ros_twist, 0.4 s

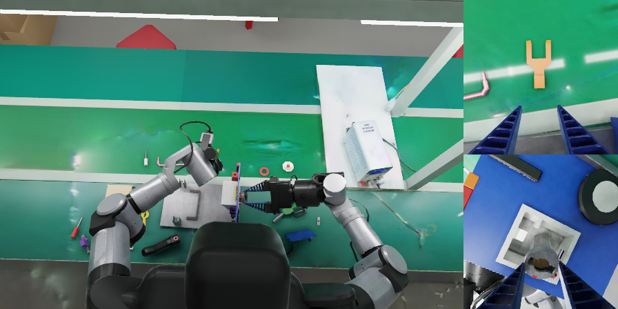R 351 -70 169, 5 94 -35, -88 -13 -47, 42. L 505 75 73, 42 -7 -91, -14 -99 1, 45. Camera 30 -11 1227, 41 0 -91, 3 -100 1

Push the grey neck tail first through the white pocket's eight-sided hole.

right_twist: {linear: {x: 0.000, y: 0.021, z: -0.007}, angular: {x: 0.00, y: 0.00, z: 0.00}}
right_gripper: {position: 0.000}
left_twist: {linear: {x: 0.000, y: 0.000, z: 0.000}, angular: {x: 0.00, y: 0.00, z: 0.00}}
left_gripper: {position: 0.046}
